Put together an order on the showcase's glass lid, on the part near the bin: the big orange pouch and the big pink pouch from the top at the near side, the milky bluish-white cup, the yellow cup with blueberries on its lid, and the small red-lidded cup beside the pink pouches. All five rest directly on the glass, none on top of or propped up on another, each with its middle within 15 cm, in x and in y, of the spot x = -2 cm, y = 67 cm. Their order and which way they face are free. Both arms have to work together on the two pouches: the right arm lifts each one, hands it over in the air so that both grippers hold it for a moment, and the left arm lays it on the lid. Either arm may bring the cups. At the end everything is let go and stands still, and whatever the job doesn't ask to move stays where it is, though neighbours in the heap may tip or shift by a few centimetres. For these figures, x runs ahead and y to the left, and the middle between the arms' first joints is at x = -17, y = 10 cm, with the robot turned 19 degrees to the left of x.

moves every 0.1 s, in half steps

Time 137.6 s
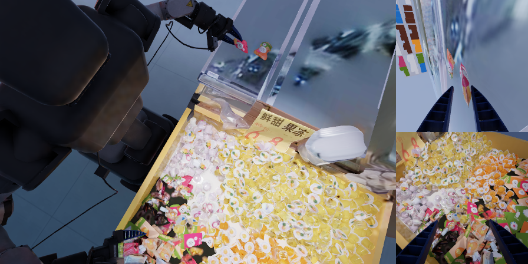C574 R461681208575565511514500401086e356641237 L550690416585549478453587512029e427656409

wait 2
L474496507
L447494515
L437484522
L445470520
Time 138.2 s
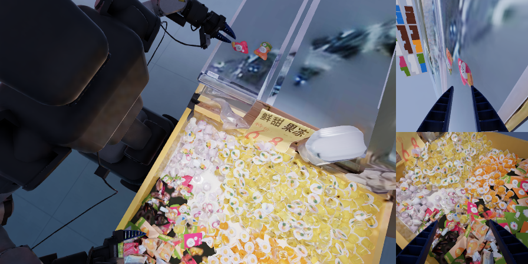C574 R461681208575565511514500401086e356641237 L541687418585548478453588512029e421652407

L459454504498498505513e457448513
L467446488495496512513e462432527
L479456452488492524511
L491468430483488536505
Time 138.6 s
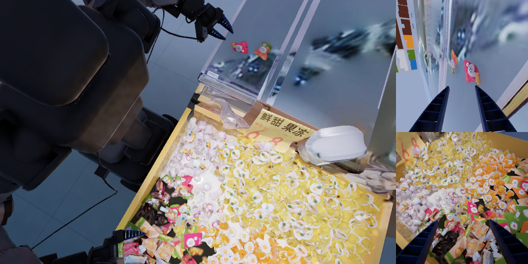C574 R461681208575565511514500401086e356641237 L536678412579557478442582501045e417641413

L496488394478488548505
L497502375473484557500
L500508358468482564500e634470588
L502508345464480569500e677474583
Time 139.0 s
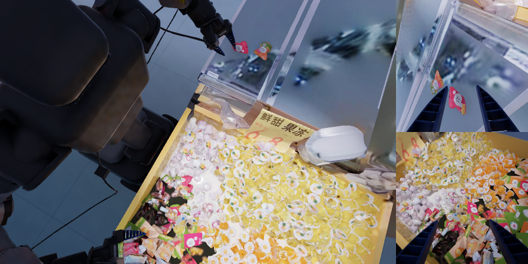C574 R461681208575565511514500401086e356641237 L535678390558576472419554479048e433633426

L503508338463478571505e707466567
L503508338463478571505e715456543
L502508345467480570505e703452513
L504506358468484564500e673456486
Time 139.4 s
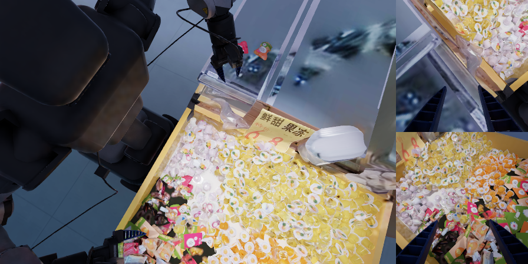C574 R461681208575565511514500401086e356641237 L536680359523587455410501457054e470626432

L503510372471484556500
L503512376472482553500
L486530397479480547500
L474546416491478539500
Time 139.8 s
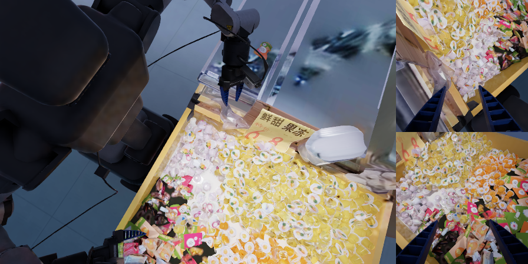C574 R461681208575565511514500401086e356641237 L534685335499581442425461447055e492623425

L449574441505480531500
L437592461517480523500
L419604475522480520500
L415608479524480517500
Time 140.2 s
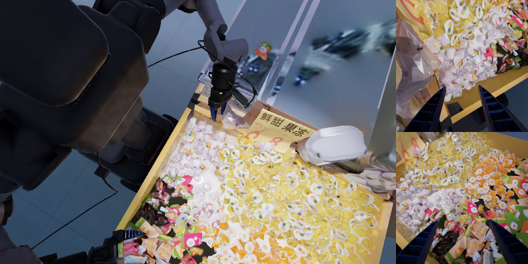C574 R461681208575565511514500401086e356641237 L521705328495588452444458429055e496633419

L409612482527480517500
L410610479527482517500
L416604481526482516500
L419602484524482517500
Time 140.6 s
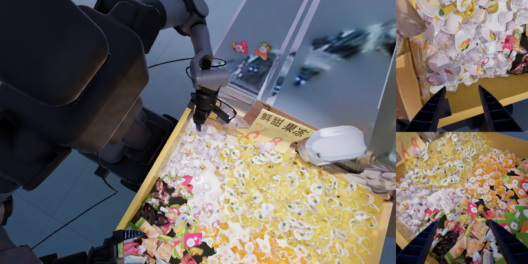C574 R461681208575565511514500401086e356641237 L504728325491595469461468414055e494651408

L426592484522484516500
L433584488521484514500e459572443
L462546493511492508500e469544467
L484514499
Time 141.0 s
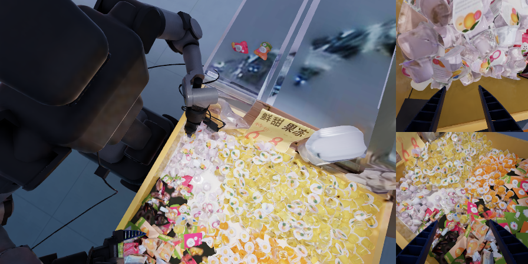C574 R461681208575565511514500401086e356641237 L494741322486597479470475408055e489663399

hold
hold
hold
L496524502508490498506
L493548499516482496506
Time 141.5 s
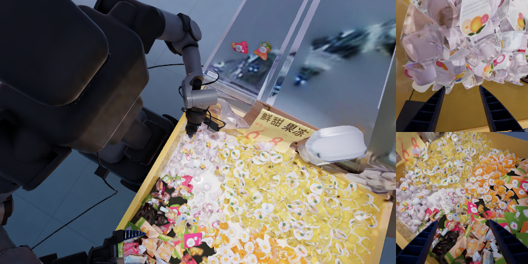C574 R461681208575565511514500401086e356641237 L494744323488598482475480405059e487665397

L486554496515486499505
L493550495512490498500e454540459
L498544496508492498500e447538464
L493538495503492501500
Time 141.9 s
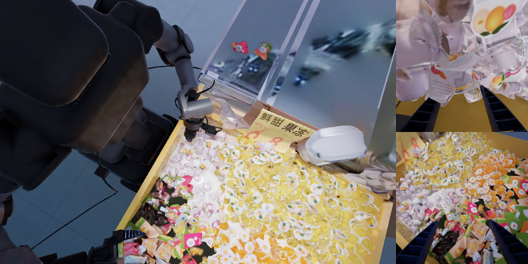C574 R461681208575565511514500401086e356641237 L493754322491599488482487403062e480672390

L503530496
L502528499
L501516502503500501460e476512485
L502506504503500501460e478510489
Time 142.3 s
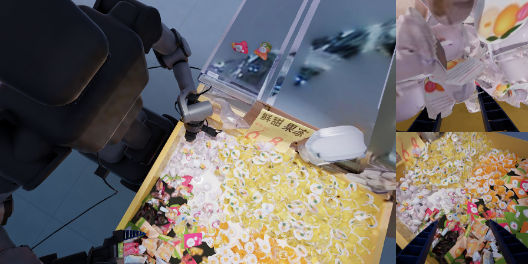C574 R461681208575565511514500401086e356641237 L493758321491599489482488402044e477673387

L502502499500498500460
L503500501499500498461
L503500501499500498461
L503500501500500500461
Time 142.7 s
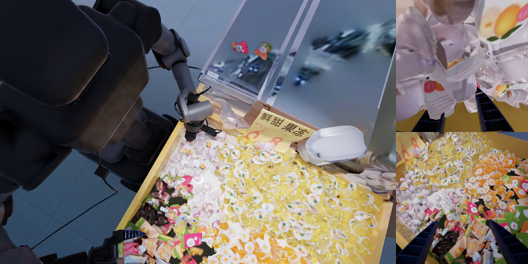C574 R461681208575565511514500401086e356641237 L493758321491599489482488402039e476674387

L502500499
hold
hold
hold
L503482501
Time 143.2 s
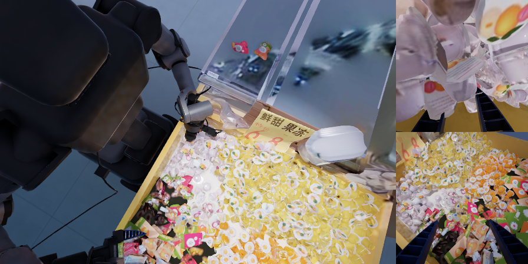C574 R461681208575565511514500401086e356641237 L493757321491599489482488402039e476674387

L504462503
L502446504494506501490
L500440504490510503490e496492527
L508430511485516501490e503482539
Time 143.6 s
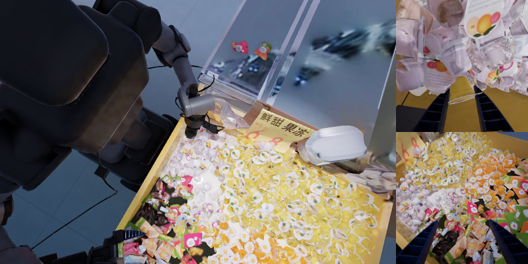C574 R461681208575565511514500401086e356641237 L494746322489598484477482404039e478671392

L517420511480520501490
L538408516478522496490
L553400515475522491490
L569396516472522485490e553420576
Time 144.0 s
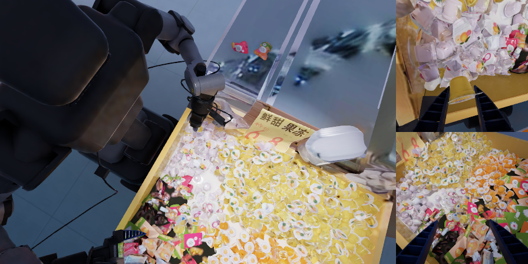C574 R461681208575565511514500401086e356641237 L503726324489594469460467414039e483662404

L579394517471522484490e556404577
L585392521475522482490
L584390519473522483490
L584390519471522484490e519418544
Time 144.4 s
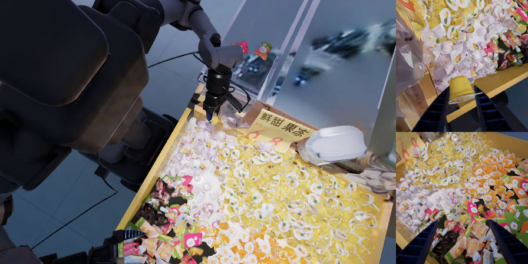C574 R461681208575565511514500401086e356641237 L520703327493587450440457432039e490645416

L585392521472520485490e517426536
L584408535480514483490
L585420546484510483490
L582444570494502485490
